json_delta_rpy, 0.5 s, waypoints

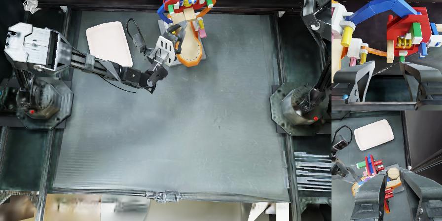R 322 -36 378, 1 70 -71, 100 -2 -1, 17. L 205 -32 208, 88 -48 0, 0 0 100, 43. Camera -284 22 937, 28 0 -96, 2 -100 1

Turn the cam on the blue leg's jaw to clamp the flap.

{"right": {"position": {"x": 0.0, "y": -0.1, "z": -0.1}, "rotation": {"roll": 0.0, "pitch": 0.0, "yaw": 0.1}, "grip": 0.00}, "left": {"position": {"x": 3.9, "y": -3.8, "z": 3.4}, "rotation": {"roll": 0.1, "pitch": -0.9, "yaw": -0.4}, "grip": 0.63}}
